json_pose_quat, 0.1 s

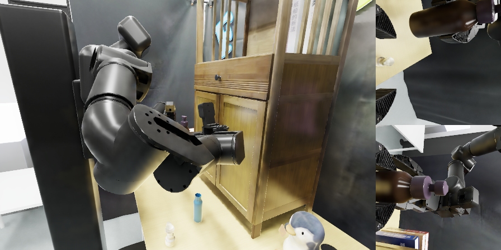R 241 -80 391, -13 97 -23, 99 13 0, 43. L 198 -4 324, -32 -86 -40, -94 35 0, 72. Camera -26 -759 644, 37 89 -27, 92 -39 0
{"right": {"position": [0.241, -0.080, 0.391], "rotation": [0.469, -0.517, -0.588, -0.409], "gripper": 0.043}, "left": {"position": [0.198, -0.004, 0.324], "rotation": [0.451, 0.475, -0.687, 0.314], "gripper": 0.072}}

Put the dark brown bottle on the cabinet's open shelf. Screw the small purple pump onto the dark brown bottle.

{"right": {"position": [0.259, -0.081, 0.443], "rotation": [0.457, -0.522, -0.587, -0.418], "gripper": 0.000}, "left": {"rotation": [0.450, 0.476, -0.687, 0.314]}}
